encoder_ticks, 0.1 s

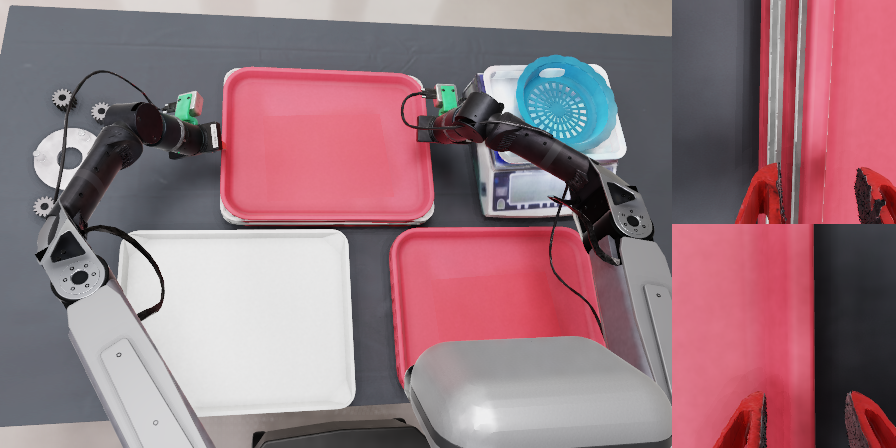R joints 28 166 -116 -27 -70 58, 628 -146 88, 33 -2 -94, -4 -100 0, 24. L joints -27 146 -127 -20 55 -10, 605 301 89, 23 -45 -86, -2 -89 46, 24. Camera 183 206 1010, 27 -14 -95, -7 -99 13
2368,3932,723,1742,1251,2704,24,1744,3712,601,1815,2670,1929,24

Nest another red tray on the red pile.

2370,3942,696,1750,1261,2688,25,1742,3731,571,1808,2675,1943,25
